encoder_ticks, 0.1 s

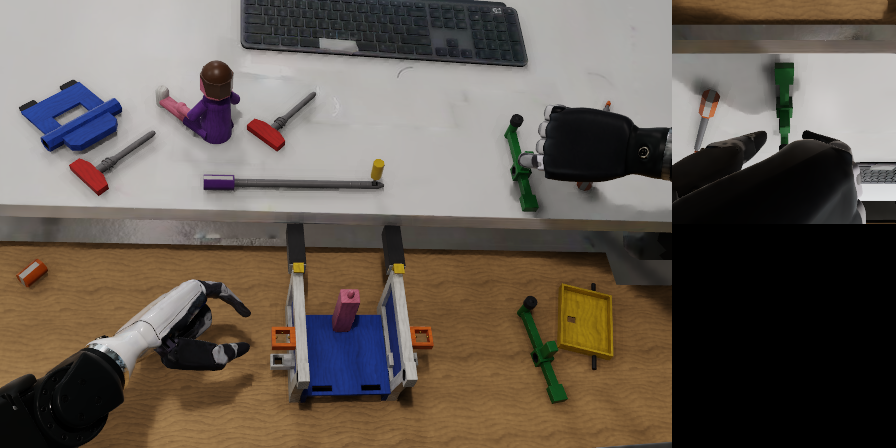R joints -70 -42 95 42 -61 -16 -35, 585 -165 66, 51 3 -86, -6 100 0, 32, tips -22 89 167, -23 141 175, -27 102 120, -46 104 116, -64 103 111. L joints -26 51 -62 2 -21 -3 13, 373 181 -8, 6 -88 -48, 100 7 0, 32, tips -6 89 165, -5 142 176, 7 99 121, 26 105 118, 44 109 116. Camera 8 192 713, 57 -13 -81, -2 -99 14
1256,1573,3124,2520,1355,1870,1647,32,-22,89,167,-23,141,175,-27,102,120,-46,104,116,-64,103,111,1757,2630,1346,2071,1813,2011,2200,32,-6,89,165,-5,142,176,7,99,121,26,105,118,44,109,116

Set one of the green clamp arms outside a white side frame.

1248,1576,3140,2523,1361,1876,1640,38,-22,90,167,-23,141,175,-27,102,120,-46,104,116,-64,103,111,1757,2630,1346,2071,1813,2011,2200,39,-6,90,165,-5,141,175,7,99,122,26,105,118,44,109,116
